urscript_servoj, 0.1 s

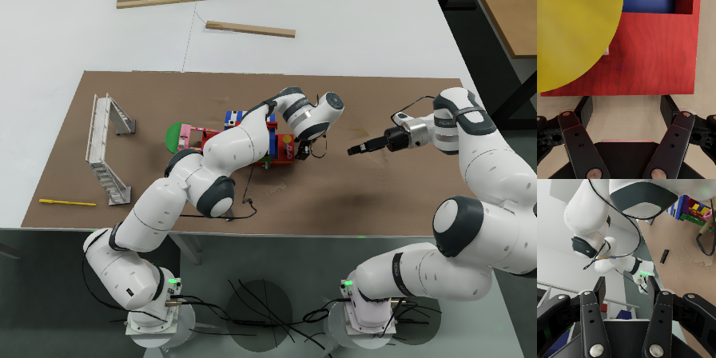R joints 17 -14 -39 -137 54 75 -65, 350 -281 279, -23 96 -18, 43 -7 -90, 52. L joints -48 53 -8 -57 20 100 -147, 521 -137 17, 8 26 -96, 100 0 8, 74. Camera -189 -7 1126, 46 -1 -89, 0 -100 2
servoj([0.2891, -0.2488, -0.6878, -2.3926, 0.9476, 1.3005, -1.1390]) # right
rq_move(104) # right
servoj([-0.8379, 0.9304, -0.1320, -0.9885, 0.3421, 1.7507, -2.5638]) # left
rq_move(41) # left

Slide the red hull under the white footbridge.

servoj([-0.7923, 0.7927, -0.1363, -1.2170, 0.3375, 1.8389, -2.5589]) # left
rq_move(42) # left
